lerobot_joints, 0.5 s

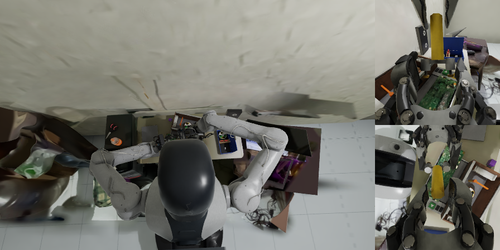R joints 16 -49 -21 -106 -13 -36 32, 341 -4 211, -13 61 -78, 97 24 2, 33. L joints 24 -45 29 -86 44 -7 61, 330 41 155, 22 -97 14, -97 -22 -3, 58. Camera 70 -22 1280, 31 0 -95, -5 -100 -2
{"right_j1.pos": 16.3, "right_j2.pos": -49.3, "right_j3.pos": -21.3, "right_j4.pos": -106.4, "right_j5.pos": -13.0, "right_j6.pos": -36.5, "right_j7.pos": 31.9, "right_grip.pos": 27, "left_j1.pos": 23.7, "left_j2.pos": -45.5, "left_j3.pos": 28.8, "left_j4.pos": -85.7, "left_j5.pos": 43.9, "left_j6.pos": -7.4, "left_j7.pos": 60.9, "left_grip.pos": 48}

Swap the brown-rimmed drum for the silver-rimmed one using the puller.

{"right_j1.pos": 16.2, "right_j2.pos": -49.4, "right_j3.pos": -21.3, "right_j4.pos": -106.4, "right_j5.pos": -13.2, "right_j6.pos": -36.4, "right_j7.pos": 31.8, "right_grip.pos": 0, "left_j1.pos": 23.7, "left_j2.pos": -45.5, "left_j3.pos": 28.8, "left_j4.pos": -85.6, "left_j5.pos": 43.9, "left_j6.pos": -7.3, "left_j7.pos": 60.9, "left_grip.pos": 64}
